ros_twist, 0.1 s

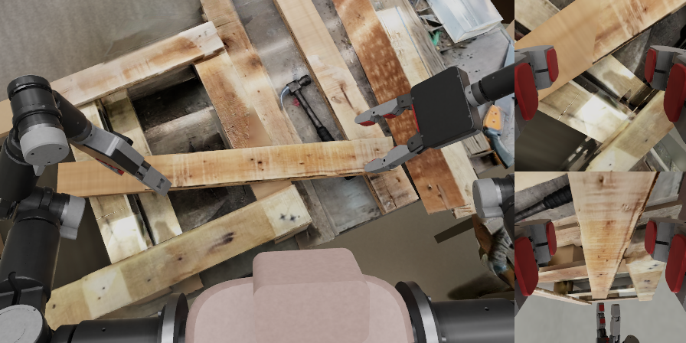R 431 -226 160, -5 64 -77, -100 -4 3, 106. L 366 305 185, -2 -16 -99, -53 -84 15, 105. Camera 34 49 1213, 31 -1 -95, -5 -100 -1

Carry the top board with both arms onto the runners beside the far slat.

right_twist: {linear: {x: 0.000, y: 0.000, z: 0.000}, angular: {x: 0.00, y: 0.00, z: 0.00}}
right_gripper: {position: 0.106}
left_twist: {linear: {x: 0.038, y: -0.194, z: -0.030}, angular: {x: -0.23, y: -0.20, z: -0.96}}
left_gripper: {position: 0.106}
